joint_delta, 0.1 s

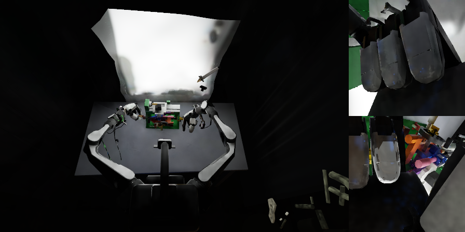R joints -17 -75 104 -141 63 110, 396 -150 133, -76 61 -21, -50 -34 80, 89, tips 34 133 70, 39 16 79, 26 76 4, 40 74 -8, 53 73 -26. L joints 36 -68 96 39 -17 -26, 532 199 95, -10 -94 -33, 99 -4 -16, 14, tips 37 -93 69, 36 -52 70, 20 -73 12, 33 -72 -2, 47 -71 -16. Camera -172 -18 1301, 51 -3 -86, -1 -100 2

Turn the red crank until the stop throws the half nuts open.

R500500500500500500504t500499500i500500500m500500500 L503507489483505513486t500500500i500500500
